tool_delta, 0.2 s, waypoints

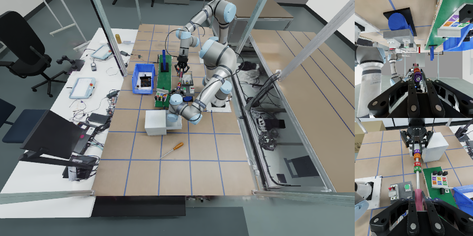R 66 767 858, -7 87 -49, -99 0 14, 20. L 44 758 701, 14 14 98, -99 0 14, 24. Camera 1032, 4 87 49, 100 -5 0

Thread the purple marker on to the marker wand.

R500500500500500500480 L498500504500501500476
